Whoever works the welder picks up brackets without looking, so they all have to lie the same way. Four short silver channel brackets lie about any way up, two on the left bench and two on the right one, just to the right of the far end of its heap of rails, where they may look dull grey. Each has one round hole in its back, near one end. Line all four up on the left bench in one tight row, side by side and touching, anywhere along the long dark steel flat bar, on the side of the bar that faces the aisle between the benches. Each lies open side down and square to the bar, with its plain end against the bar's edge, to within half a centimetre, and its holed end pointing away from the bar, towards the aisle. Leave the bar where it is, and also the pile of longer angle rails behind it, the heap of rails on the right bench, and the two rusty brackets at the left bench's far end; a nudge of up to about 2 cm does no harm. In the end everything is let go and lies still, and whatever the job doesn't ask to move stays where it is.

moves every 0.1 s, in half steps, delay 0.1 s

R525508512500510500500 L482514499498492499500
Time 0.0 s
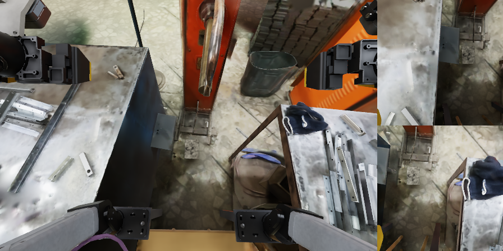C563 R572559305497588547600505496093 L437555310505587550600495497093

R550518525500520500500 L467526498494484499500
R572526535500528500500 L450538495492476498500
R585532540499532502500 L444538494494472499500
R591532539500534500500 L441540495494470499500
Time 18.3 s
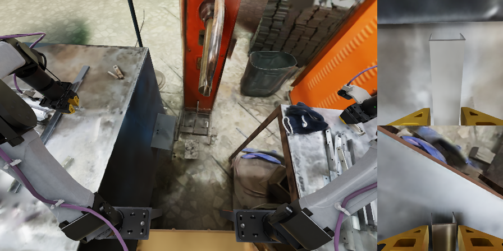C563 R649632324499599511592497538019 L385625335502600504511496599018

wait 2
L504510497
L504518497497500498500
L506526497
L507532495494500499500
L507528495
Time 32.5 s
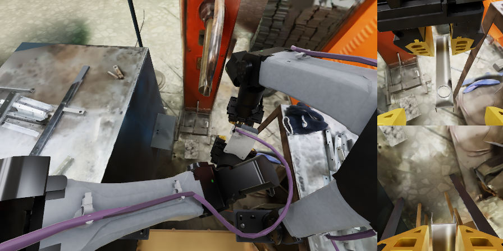C563 R544619310509600498589491455018 L536608293538554575590496457056

L511526522505500507500
L511524513505502507500
L511526513503502506500
L510528515503502506500
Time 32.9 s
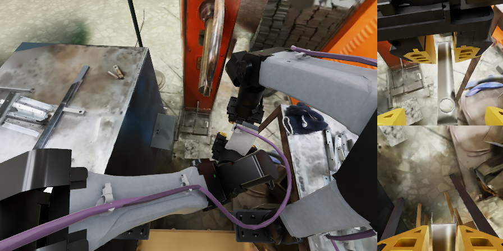C563 R544619310509600498589491455018 L537608296538553576590497457056

L509530517501502507500
L509530512501502507500
L510526508501502507500
L510524503501502507500
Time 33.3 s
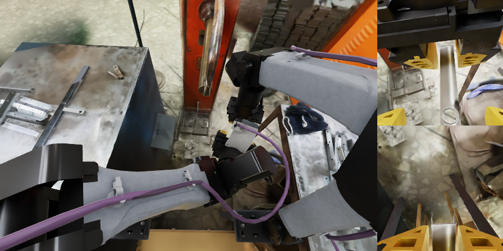C563 R544619310509600498589491455018 L537609298537553576591497458056

L506524501501502507500
L504524500501502507500
L504526500501502507494
L504526500501502507494
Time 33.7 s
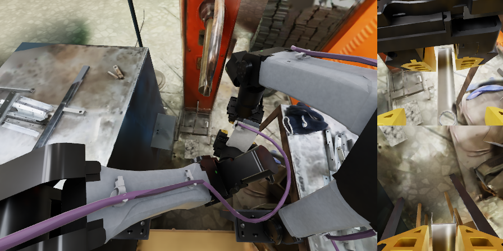C563 R544619310509600498589491455018 L538610298538552577590497457054

L503522499499502506488
L503512499500502504488
L503502499500502500488
L503500499500500500488
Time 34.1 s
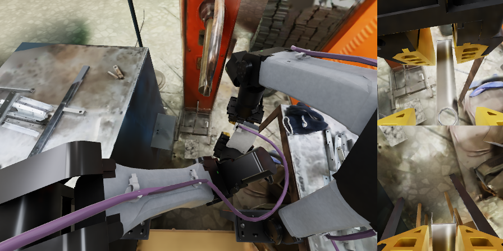C563 R544619310509600498589491455018 L538612298537553576590500457037

L501502498500500500488
L500502500500500500488
L498502499500500500488
L498502499500500500488
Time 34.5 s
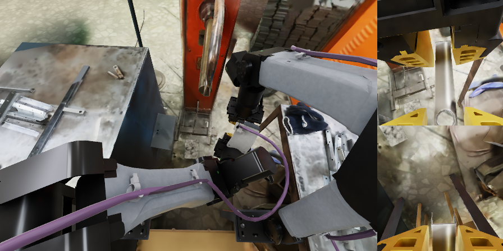C563 R544619310509600498589491455018 L538612298537553576590500457019

L498502499499500502490
L498502499499500502494
L498502499499500502494
L498502499499500502494
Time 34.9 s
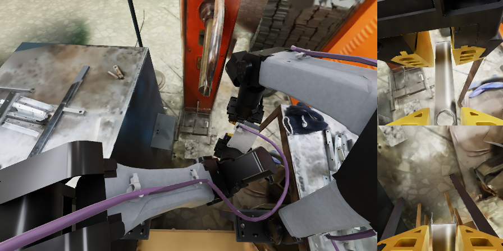C563 R544619310509600498589491455018 L538612298537553576590500457019

L498502499499500502504
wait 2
R500500500500500500522
R500500500500500500522
R500500500500500500515
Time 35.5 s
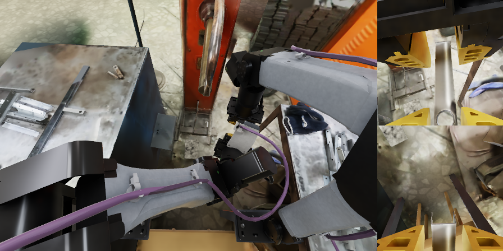C563 R544619310509600498589491455039 L538612298537553576590500457019

hold
hold
hold
R497472501
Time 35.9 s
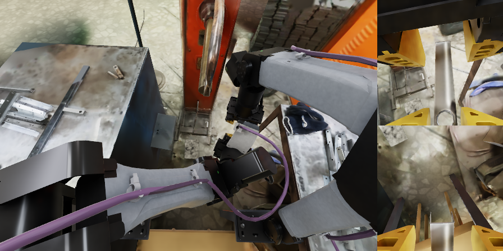C563 R544619310509600498589491455040 L538613298536554576590500457019

R492442502
R519428506495496502500 L483500511501492498500
R545424514492492502500 L462502523501484498500
R559442505487488502500 L452502528501480498500
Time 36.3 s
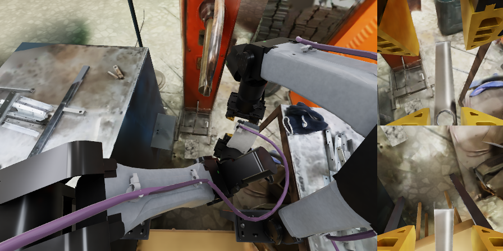C563 R545611312509600499590492456040 L538613299536554576590500457019

R578464495480486503506 L432504536501472498500
R582482488478480506506 L415506537503466499500
R588490490476478510500 L398506539502462501500
R563496494479480509500 L413500529504468500500
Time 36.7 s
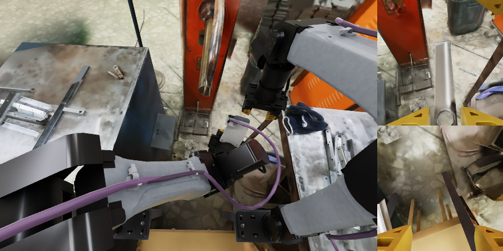C563 R559606312508599493591490459045 L530615305526555579595500468019

R558502494480478512500 L410492526506468497500
R561510488479476513500 L407490524506466494500
R575512485477476517500 L390490528506462494500
R563510489481482514500 L409488523505468496500
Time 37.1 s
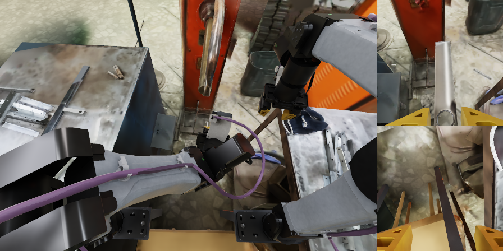C563 R570606310505599487594490466045 L519616309515555582598499482019

R560510487483480518500 L408490517506468497500
R559512480484476521500 L403494515506466497500
R569512474483476523500 L386498516504462497500
R559512480485482519500 L404496513504466497500
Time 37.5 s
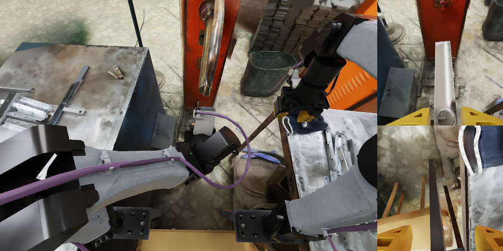C563 R582606307501598482596494473045 L507616313505555583600498496019

R556512481488480521500 L405492511506468497500
R559512480490478522500 L402494507506466497500
R571512475492478523500 L385496509505462498500
R559512480493484521500 L405492507505468498500
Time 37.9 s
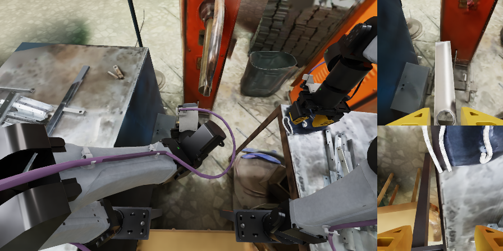C563 R593607304497598479598499479045 L495617316494555583599496510019

R559512485496482519500 L406492505504468500500
R561512488501480519500 L403492506504466500500
R574514486503480520500 L388494508504462500500
R561514488502484517500 L407494503505468503500
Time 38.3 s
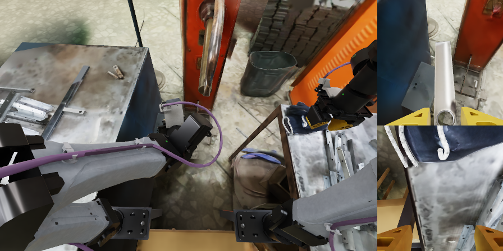C563 R604607301493598480599503484045 L483616320482555582597494525019

R563516494506480515500 L408492501504470505500
R566518500509476512500 L407488503504468505500
R580518504515474510500 L390486508504462505500
R568520506513480510500 L410486501504470505500
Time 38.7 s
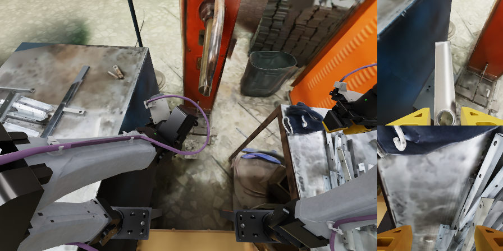C563 R614608298491598482599507491045 L471615323471555578592494539019

R574522511516476504500 L415484501504470505500
R577522518520472502500 L414478502506470506500
R594522520521468500500 L398474510505464507500
R580520517518476501500 L421472506506470506500
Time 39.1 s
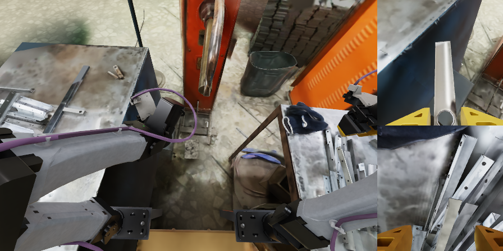C563 R625609297493599487600507501045 L459615325459555573586496551019

R582522513517474498500 L423466510508470507500
R581522511518472496500 L421462511508470507500
R596522508519470495500 L403460515507464508500
R583522507516476495500 L421466506506470510500
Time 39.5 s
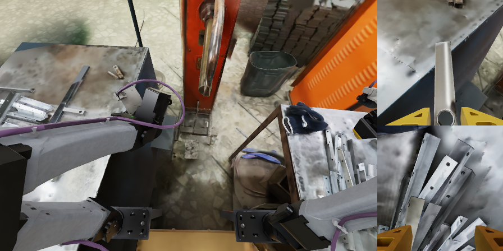C563 R636609295497600492599503511045 L447612328449554567577495563019

R585522504516474493500 L427478500504472509500
R584522501516470493500 L425490495500470509500
R599522495517468491500 L412496494500464509500
R585520499514476492500 L430498493500470509500
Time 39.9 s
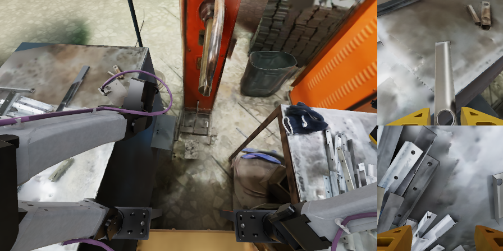C563 R647610293503600496598498522045 L436610330439552560568495573019

R584522494512474491500 L430502486499470506500
R585522492512472491500 L423502482499468506500
R595524486511470488500 L409502483502462505500
R599526478511474488500 L402504478501458507500
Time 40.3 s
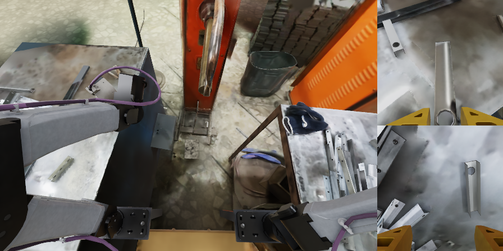C563 R658610289508600500595492531045 L425611330431552550557496582019

R592530478509474489500 L403506473501458507500
R581528486509474489500 L408506472501460507500
R558540498506478497500 L408508467501460507500
R542552507505484503500 L410508464501458507500
